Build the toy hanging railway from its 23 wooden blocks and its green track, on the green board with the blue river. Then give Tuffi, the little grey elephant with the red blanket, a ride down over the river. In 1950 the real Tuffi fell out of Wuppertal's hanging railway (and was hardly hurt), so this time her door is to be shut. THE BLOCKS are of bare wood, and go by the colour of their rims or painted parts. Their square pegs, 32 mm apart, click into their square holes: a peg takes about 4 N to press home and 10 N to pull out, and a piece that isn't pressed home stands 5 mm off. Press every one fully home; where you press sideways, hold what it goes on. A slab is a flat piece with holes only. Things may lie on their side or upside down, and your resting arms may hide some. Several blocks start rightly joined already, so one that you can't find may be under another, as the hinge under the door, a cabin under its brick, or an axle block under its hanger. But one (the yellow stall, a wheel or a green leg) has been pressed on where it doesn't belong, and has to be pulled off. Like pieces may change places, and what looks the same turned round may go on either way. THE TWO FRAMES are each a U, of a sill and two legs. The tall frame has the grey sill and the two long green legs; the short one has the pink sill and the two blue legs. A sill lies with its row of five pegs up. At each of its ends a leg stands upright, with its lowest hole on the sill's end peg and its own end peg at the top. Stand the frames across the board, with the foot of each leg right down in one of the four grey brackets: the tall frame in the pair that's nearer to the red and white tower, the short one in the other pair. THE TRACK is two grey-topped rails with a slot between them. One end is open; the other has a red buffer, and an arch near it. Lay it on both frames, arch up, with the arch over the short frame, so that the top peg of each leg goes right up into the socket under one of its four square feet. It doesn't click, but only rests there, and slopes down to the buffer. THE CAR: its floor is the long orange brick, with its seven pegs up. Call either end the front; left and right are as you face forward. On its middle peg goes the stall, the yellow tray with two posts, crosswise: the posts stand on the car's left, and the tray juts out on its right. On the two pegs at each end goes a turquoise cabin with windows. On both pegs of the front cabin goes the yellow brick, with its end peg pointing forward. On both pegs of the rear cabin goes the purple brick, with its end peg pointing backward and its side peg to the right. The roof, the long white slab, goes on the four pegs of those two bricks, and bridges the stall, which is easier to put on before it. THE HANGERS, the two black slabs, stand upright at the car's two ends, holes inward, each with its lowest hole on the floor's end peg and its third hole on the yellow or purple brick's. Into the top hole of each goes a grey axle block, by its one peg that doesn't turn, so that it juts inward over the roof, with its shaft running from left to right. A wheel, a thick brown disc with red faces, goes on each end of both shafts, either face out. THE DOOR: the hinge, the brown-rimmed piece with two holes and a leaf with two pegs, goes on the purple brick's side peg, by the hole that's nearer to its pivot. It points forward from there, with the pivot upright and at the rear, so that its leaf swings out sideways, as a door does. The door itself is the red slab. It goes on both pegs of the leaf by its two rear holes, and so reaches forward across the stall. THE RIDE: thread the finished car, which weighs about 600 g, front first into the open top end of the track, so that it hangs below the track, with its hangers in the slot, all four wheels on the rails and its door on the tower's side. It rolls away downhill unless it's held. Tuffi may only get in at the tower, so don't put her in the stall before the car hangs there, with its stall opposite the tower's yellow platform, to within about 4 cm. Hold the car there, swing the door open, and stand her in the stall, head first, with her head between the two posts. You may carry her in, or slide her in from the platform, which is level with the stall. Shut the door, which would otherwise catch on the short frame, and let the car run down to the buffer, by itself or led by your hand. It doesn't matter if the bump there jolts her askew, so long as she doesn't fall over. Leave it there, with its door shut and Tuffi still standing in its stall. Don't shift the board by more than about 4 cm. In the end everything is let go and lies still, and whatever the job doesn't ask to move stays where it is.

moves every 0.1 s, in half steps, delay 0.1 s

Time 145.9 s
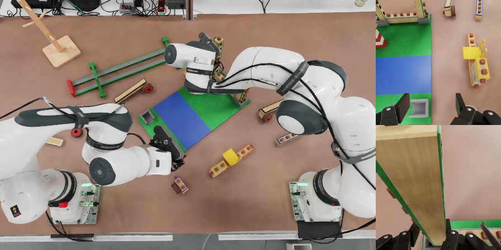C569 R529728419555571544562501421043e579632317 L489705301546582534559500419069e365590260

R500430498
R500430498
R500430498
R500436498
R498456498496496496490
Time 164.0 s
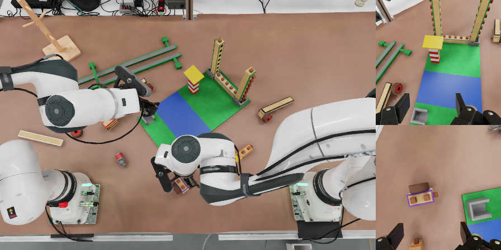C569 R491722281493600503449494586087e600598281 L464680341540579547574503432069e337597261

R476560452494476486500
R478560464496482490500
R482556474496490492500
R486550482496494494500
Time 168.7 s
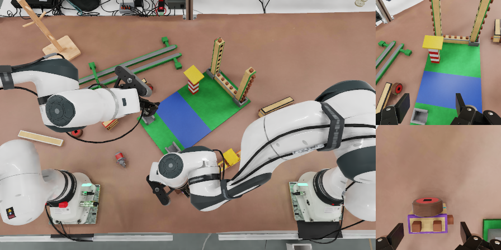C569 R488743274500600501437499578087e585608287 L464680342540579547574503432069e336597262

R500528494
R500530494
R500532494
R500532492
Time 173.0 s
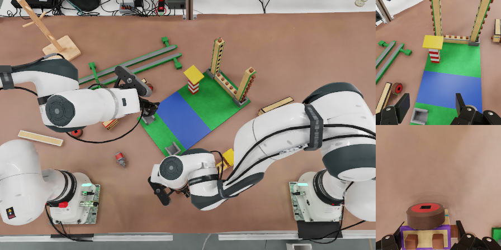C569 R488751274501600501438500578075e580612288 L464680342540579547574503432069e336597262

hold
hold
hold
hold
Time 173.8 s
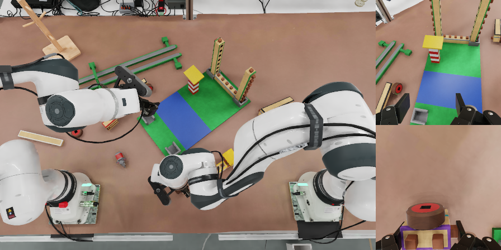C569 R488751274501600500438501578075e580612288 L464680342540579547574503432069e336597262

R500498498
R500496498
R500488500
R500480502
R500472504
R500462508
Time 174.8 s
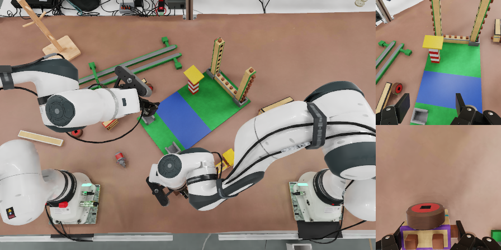C569 R487748272500600498438502578075e581611288 L464680342540579547574503432069e336597262

R510474512
R512480510
R512482510
R512482510
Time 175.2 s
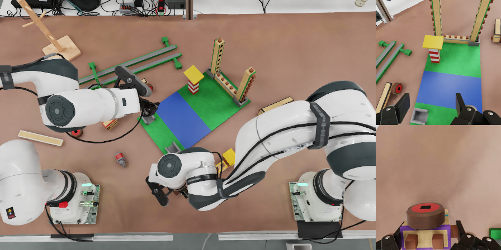C569 R487747272500600498438502578075e582611288 L464680342540579547574503432069e336597262

R510482510
R510486508
R508492506
R508498502
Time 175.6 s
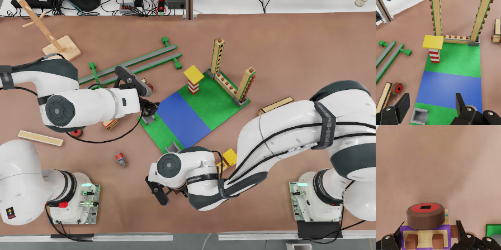C569 R487744273501600499438501578075e583610288 L464680342540579547574503432069e336597262

R506504502
R504506500
R500504500
R496502500
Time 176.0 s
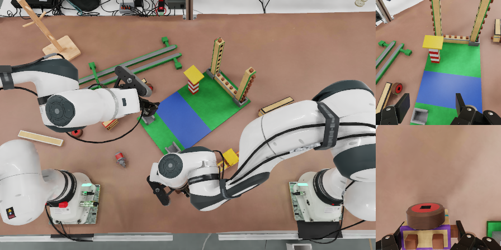C569 R489744273501600500438501578075e584609287 L464680342540579547574503432069e336597262

R494500500
R494500500
R494500500
R494500500
R494500500
R494500500
R496502500
hold
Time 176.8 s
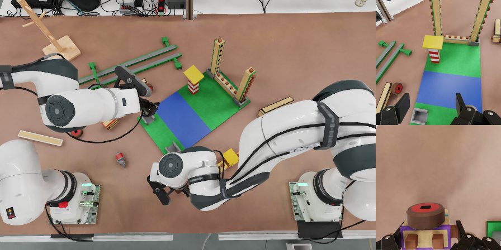C569 R488744273501600500438501578075e584609287 L464680342540579547574503432069e336597262

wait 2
R500482500
R502464500500500502490
R518440502502498506490
R536420506504496510490
R544426506506496510490
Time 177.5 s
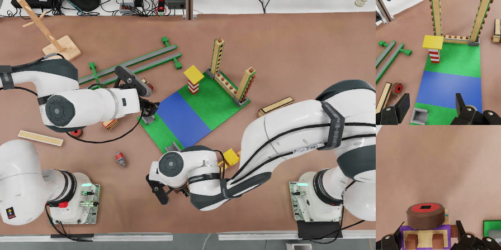C569 R487741274499600499439500579075e586607286 L464680342540579547574503432069e336597262

R558424515502494514490
R566424521498492520490
R568424529494492524490
R570422543488490530490
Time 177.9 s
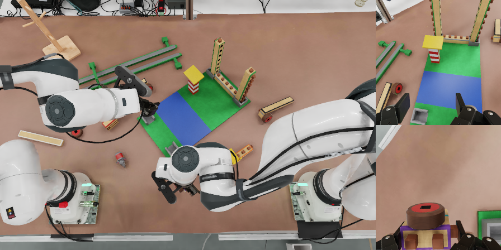C569 R492730274490600497438496578075e597599282 L464680342540579547574503432069e336597262

R569420551482488534490
R556442543490490524490
R550448545488490526490 Le494502510
R540450538482488528490 Le492502510
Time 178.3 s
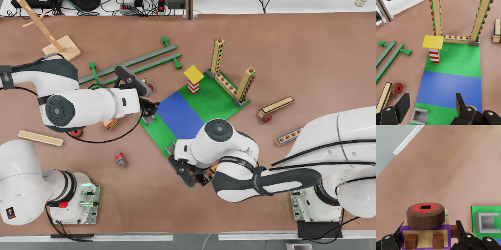C569 R499719281476596486436495576075e612593275 L464680342540579547574503432069e336597262

R532450540474486532490 L512498486502498500500
R531450554472486534490 L524496472502496502500
R531452554468486532490 L545494450504496504500
R527452550466484532490 L561492437506494506500
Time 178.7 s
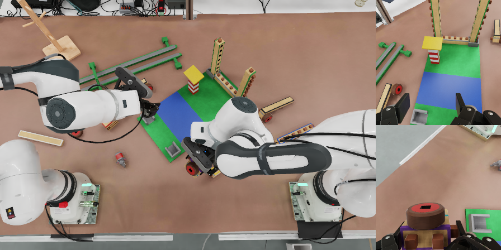C569 R503712288461588472433494574075e620591271 L465679340540578548573504432069e336597262

R520464530474486522490 L553492451506494506500
R514470524476488518490 L562494453506494506500
R508472520476488518490 L568498455506494506500
R502470520474486520490 L579504449506494506500
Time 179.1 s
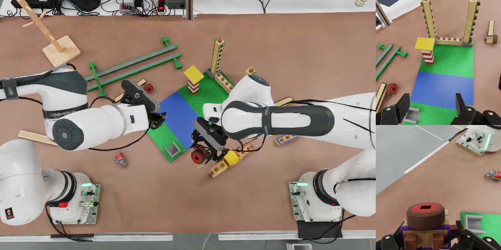C569 R507708295452578459431496572075e622590273 L471677331539577551574507433069e338596261

R500472530472486522490 L589508441504494506500
R496476538472488520490 L593512435502496504500
R492484542472488520490 L595514435
R488492538474490516490 L593516433
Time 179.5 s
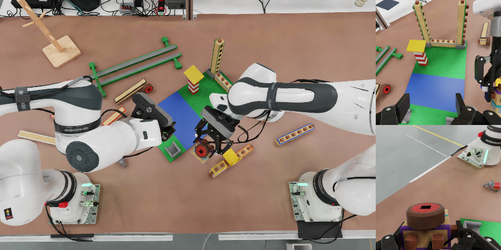C569 R509704300447567449428497570075e622590276 L480677321539575554575509434069e345594261

R484498532476490514490 L591516431
R484500528478490514490 L591516429496498502500
R484500524480490512490 L589520427492500502500
R486498520482490510490 L583522433488500502500
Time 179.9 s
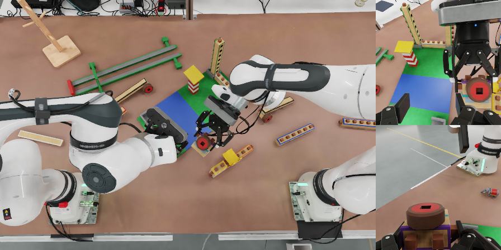C569 R510703305444559441427498568075e619592282 L490677311540575554574508433069e353591262

R486498518484492510490 L575524441486500502500
R486498512486492508490 L556522457488498502500
R488500506490494506490 L550530471488496502500
R490500502492494504490 L546536480488496502500
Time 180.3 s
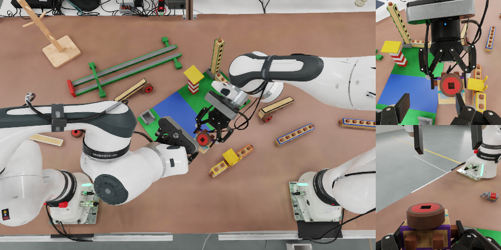C569 R509702308443554438426499567075e617593286 L498678304541575551573506432069e360590263

R490500498494494502490 L544540484488498502500
R490498498494494502490 L546540484488498502500
R492498498494494502490 L542538490490498502500
R492502500494496502490 L538536496490498502500
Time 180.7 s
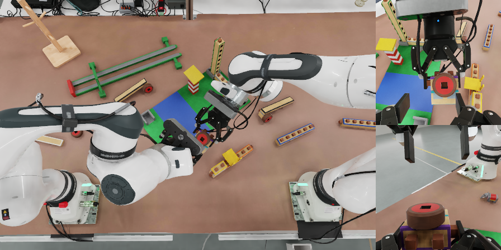C569 R509702308443553437425499566075e616593288 L501681303541577549573505432069e363590264

R496504502 L536534500492498502500
R498506502 L534532504494498502500
L532530506494498502500
L530526504494498500500
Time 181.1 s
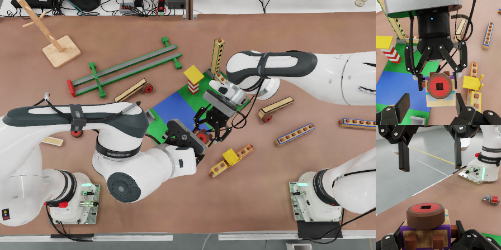C569 R508702308444551435424500565075e615594290 L502684304541578548573504432069e366589265

R502496498 L528522502
R504496498 L526518500
R504496498 L526516500
R504498496 L524514498
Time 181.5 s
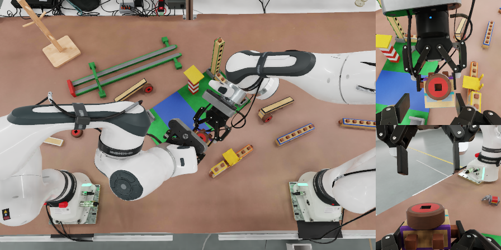C569 R507703308444551434424500565075e614594290 L503685304541578548573503432069e368589265

R504498496 L524514500
R504498496 L518512500
R504498496 L512508500
R504498496 L504502498
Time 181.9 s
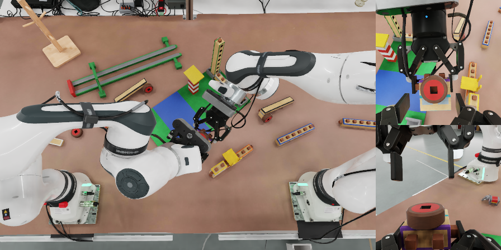C569 R507703308444551434424500565075e614594290 L506687304540579547574502432069e371589266

R504498496 L498498498
R504498498 L494494496
R504498498 L494494496
R506498498 L494494496
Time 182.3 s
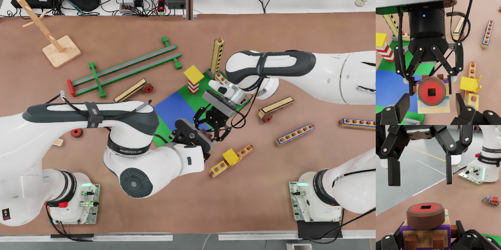C569 R507702308444551434424500565075e614594290 L507687304540579546574502432069e373589266

R506500498 L492494498
R506502498 L492494500
R504502500 L492494500
L492494500
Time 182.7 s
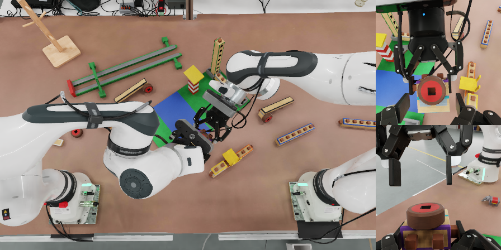C569 R508702308444551435424500565075e615594289 L507687304540579546573502432069e373589266

L492498500
L492500500
L492504500
L492504500
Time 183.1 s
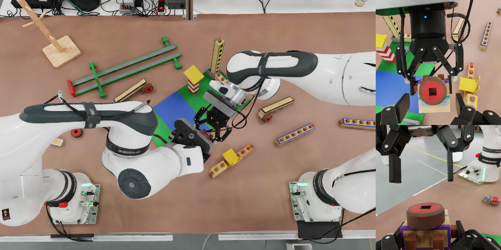C569 R508702308444551435424500565075e615594289 L507686304541579546573502432069e372589266

L494504500
L498502502
L500500502
hold
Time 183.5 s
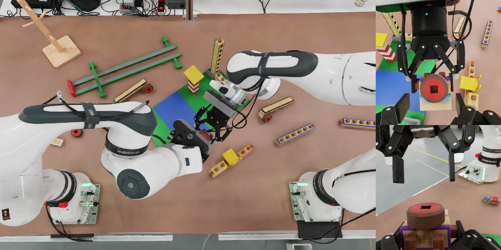C569 R508702308444551435424500565075e615594289 L506687304541579546573502432069e372589266

hold
L504502504
L506508506502500502500
L508512508504500502500
L512516508
L516524510
L520530512
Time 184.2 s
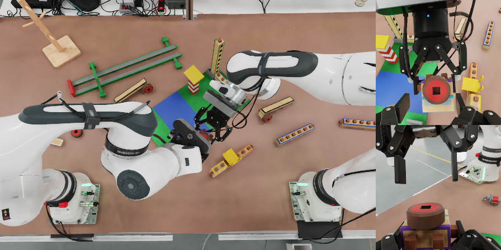C569 R508702308444551435424500565075e615594289 L506687305541578548573504432069e372589266

L522536514
L526538516
L530538516
L532534516
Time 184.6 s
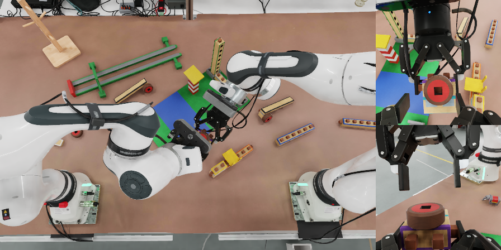C569 R508702308444551435424500565075e615594289 L505689306539578549574505433069e374589267

L534528512
L534524512
L534522510
L534522510
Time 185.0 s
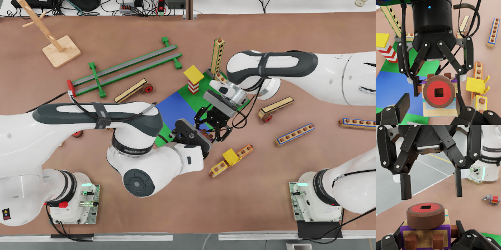C569 R508702308444551435424500565075e615594289 L506692308539578549574506433069e376589267

L534522510
L532522510
L532520508
L530518506496500498493
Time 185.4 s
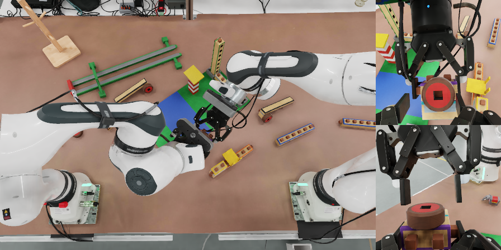C569 R508702308444551435424500565075e615594289 L507693308539578549574506433069e377589268

L528516506496500498493
L528514504498500498494
L526514504
L526514504
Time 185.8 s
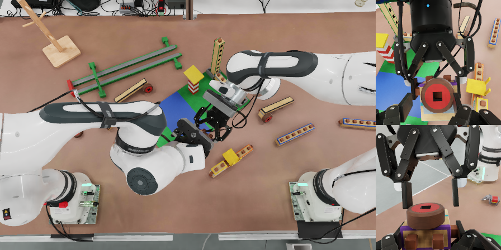C569 R508702308444551435424500565075e615594289 L507693309539578550574505433063e379589268

L524514502
L518512502
L512508500
L504502496
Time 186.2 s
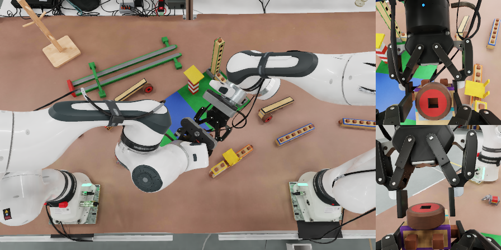C569 R508702308444551435424500565075e615594289 L510696310539578549574504433063e382590269

L498496496
L494492496500502500493
L494492500500500500493
L492492502500500500493
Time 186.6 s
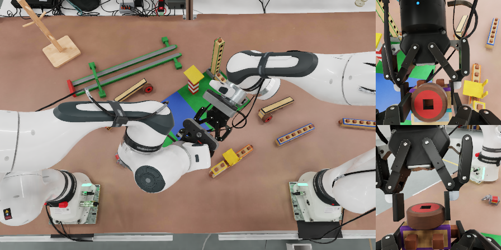C569 R508702308444551435424500565075e615594289 L511696309539578548574504433060e383590269

L494492500
L494494498
L492494498
L492496498
